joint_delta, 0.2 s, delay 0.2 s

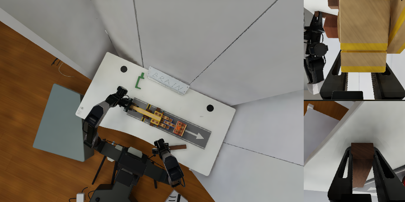R joints 47 111 -30 8 -19 -72, 170 -216 18, 13 -22 -97, 87 49 1, 30. L joints -8 122 -69 16 -59 -107, 355 134 127, 0 -87 -49, 100 0 0, 31. Camera 330 -4 1430, 10 4 -99, 41 -91 0

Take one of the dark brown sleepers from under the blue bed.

R500502501497499500513 L499500500499500498469
